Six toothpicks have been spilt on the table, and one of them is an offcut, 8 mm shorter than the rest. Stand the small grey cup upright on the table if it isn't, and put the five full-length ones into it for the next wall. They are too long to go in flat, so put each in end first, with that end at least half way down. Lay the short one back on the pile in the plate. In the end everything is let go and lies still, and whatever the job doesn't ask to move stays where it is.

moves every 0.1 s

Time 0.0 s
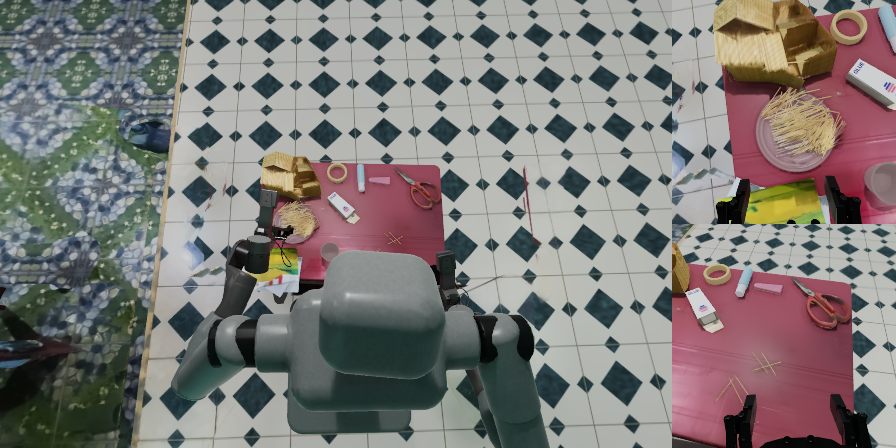C571 R571792321486559580599501516070e594718198 L456792349509583556599500484071e419741239

R498502502499497498460
R497504504498493496460
R492508509497485492460
R489513513495478488470
R488515517494474486481
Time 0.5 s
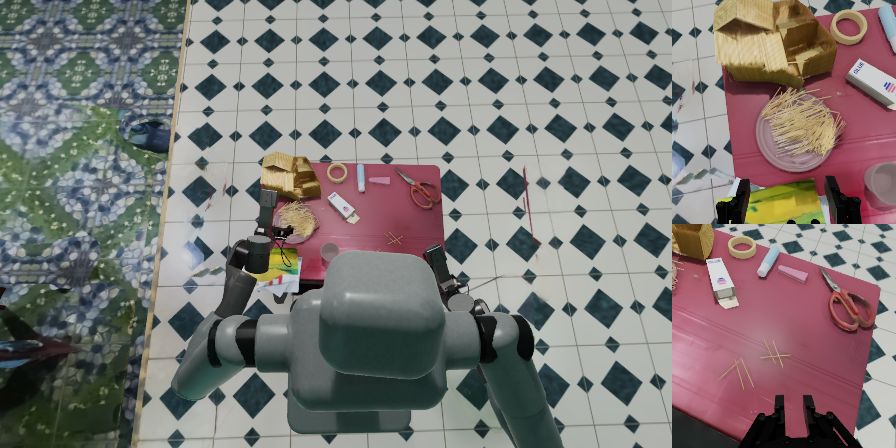C571 R567797324476567570591491540014e604722206 L456792349509583556599500484071e419741239

R488515519494473485492
R488516520494473484500
R488515520495473484500
R488515521495472484500
R489516520494472485500
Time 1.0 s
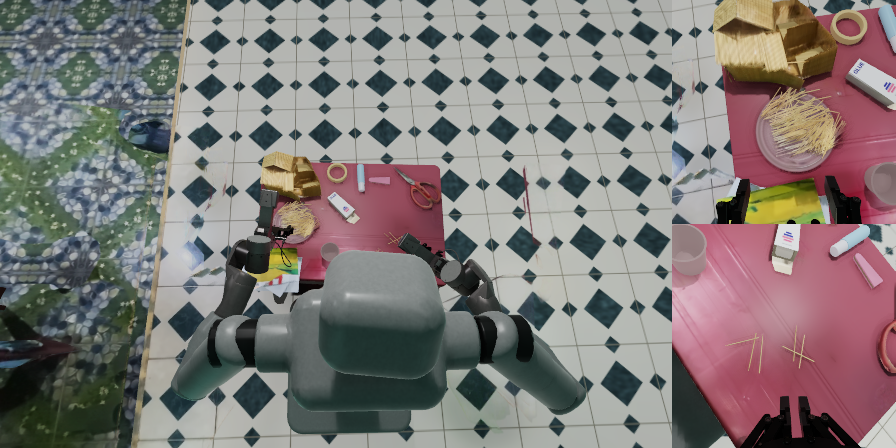C571 R560807330467583545557479580008e620729234 L456792349509583556599500484071e419741239

R490516521494473485500
R491515522495473484500
R490515522495473484500
R490516523495473485500
R488516522495473485500
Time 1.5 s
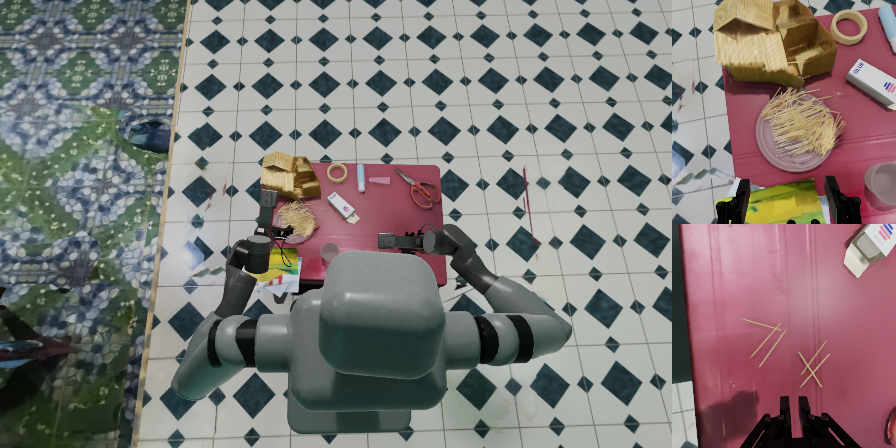C571 R556817337476595519505482598008e620733264 L456792349509583556599500484071e419741239

R489517521495474485500
R488517519494474485500
R490518518494474485500
R490517516495478488500
R492517513496482490500
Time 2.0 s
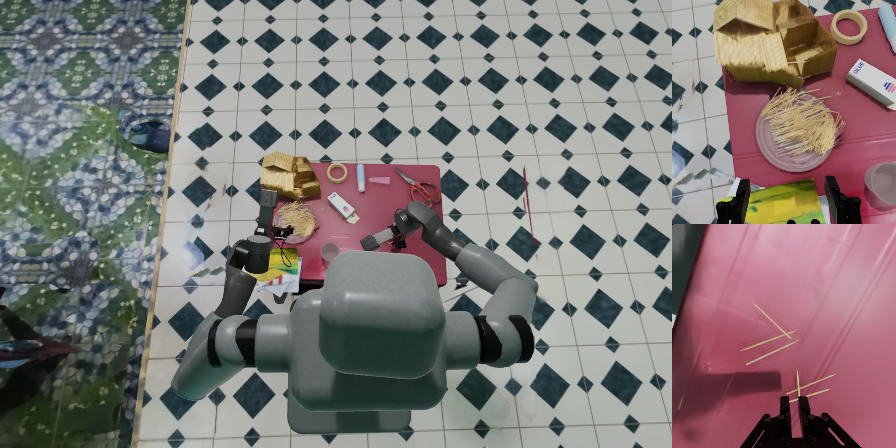C571 R551827344496600501460497592008e608735287 L456792349509583556599500484071e419741239

R495516508498490494500e483495525
R497514505499496498500e491494517
R502508504
R500502502
hold
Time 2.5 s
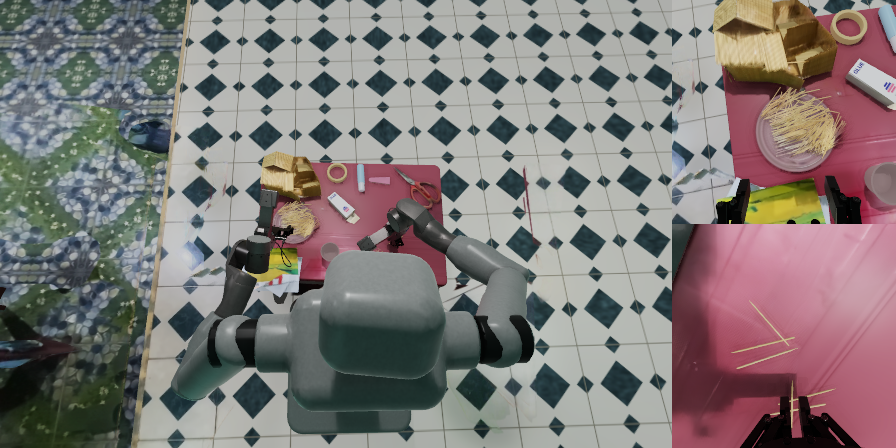C571 R551831346500600500454500589008e603734293 L456792349509583556599500484071e419741239

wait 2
R498502499
R498505499
R499506499
R500507498
R500508498e499497505
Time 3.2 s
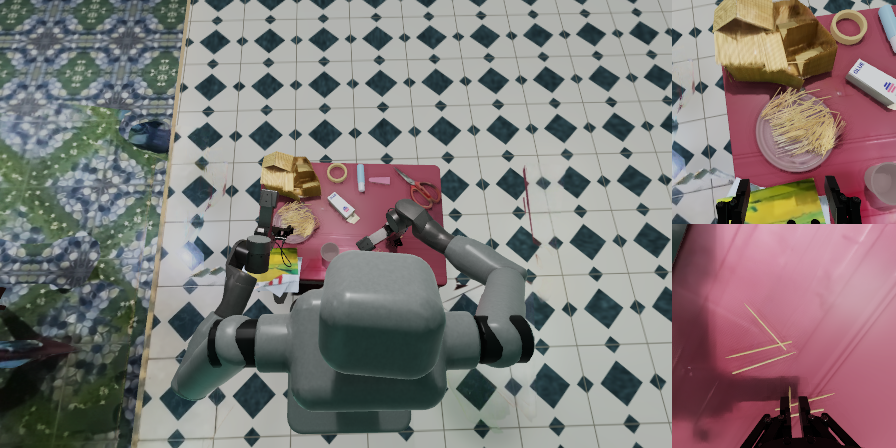C571 R550833346499600500454500589008e602734293 L456792349509583556599500484071e419741239

R500507498e500496506
R502505501
R501506501
R500506500
R500505499
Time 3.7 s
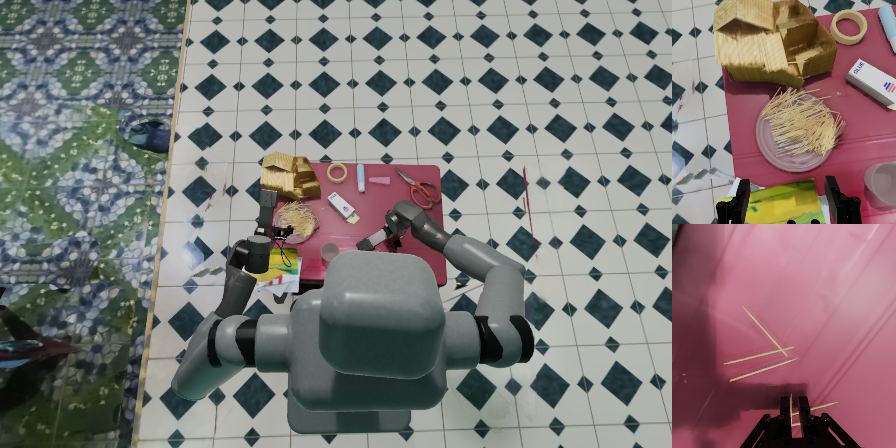C571 R550836346500600500454500589008e601733295 L456792349509583556599500484071e419741239

R500504498
R500504498
R500504498e500497504
R501504498e500496505
R500500500
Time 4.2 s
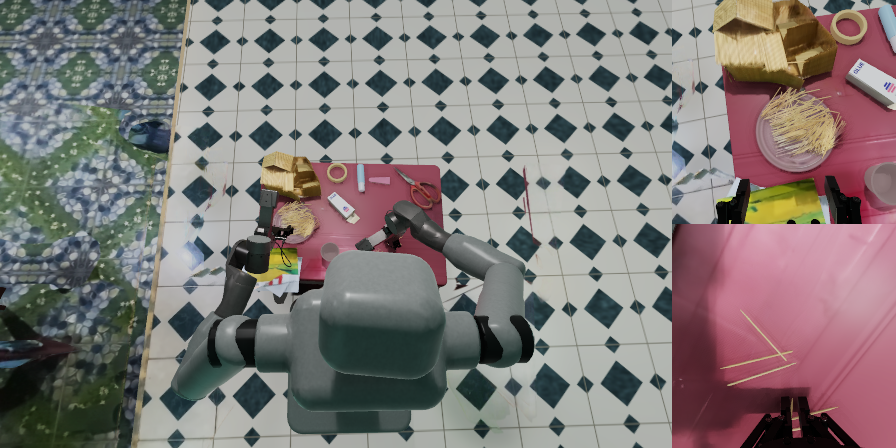C571 R549837346499600500454500589007e601733296 L456792349509583556599500484071e419741239

hold
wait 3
R502501499
R503503498
R503503499500499500495
R503504499500499500495
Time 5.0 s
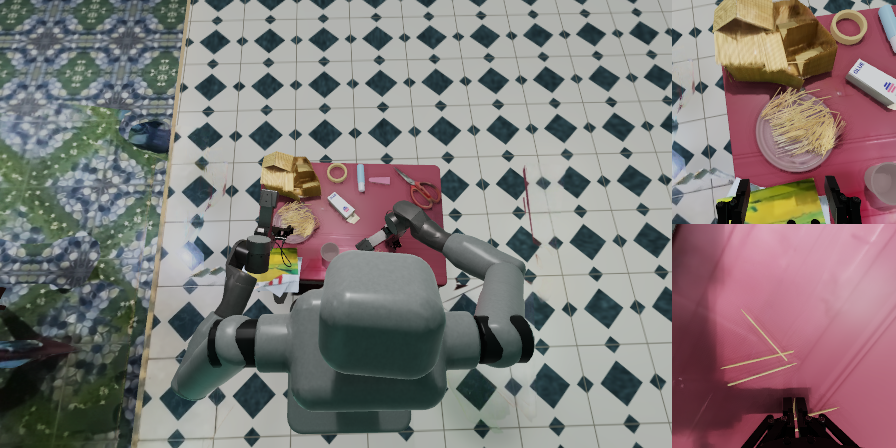C571 R550837346499600500453500588002e601732296 L456792349509583556599500484071e419741239

R502503498
R502502499
R502502499
R502502499
R502502499
R502502499
R502502499
R502502499
R501496499
R501490499
R492480498500505505500
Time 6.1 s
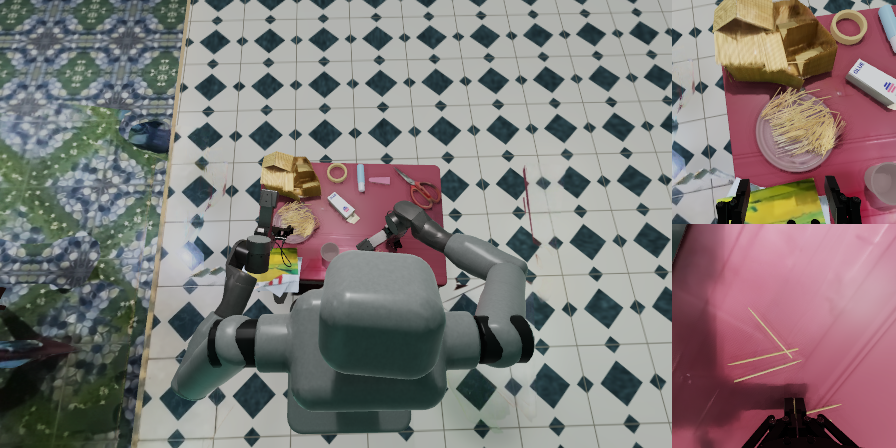C571 R549835345498600499454500589001e603732296 L456792349509583556599500484071e419741239

R484473499500509509500
R475473498499512513500
R468475495499514515500
R464479494499515516500
R462482493499514516500
